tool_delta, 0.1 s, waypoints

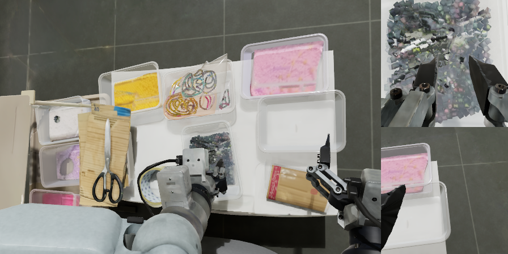R 96 499 5, 8 61 79, 100 0 -9, 92. L -172 652 -46, -2 94 34, 100 0 6, 27. Camera 700, -33 94 5, 94 33 0

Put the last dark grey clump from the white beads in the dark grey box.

R500500500500500500501 L527453459510500506501
